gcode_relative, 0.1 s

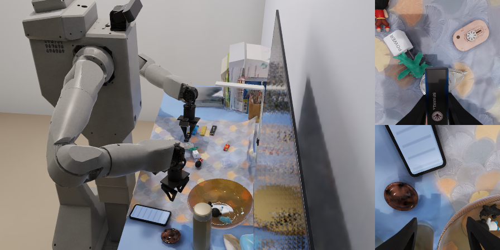R 340 -334 138, 1 0 -100, 51 86 0, 55. L 345 155 75, -3 -27 -96, -99 17 -1, 23. Camera 497 -1544 1304, -7 82 -56, 100 9 0

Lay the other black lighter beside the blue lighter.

T1 G91 G1 X0.0 Y0.0 Z0.0 A0.0 B0.0 C0.0 S55.8
T2 G91 G1 X-2.3 Y24.8 Z-1.0 A0.0 B0.0 C0.0 S0.0
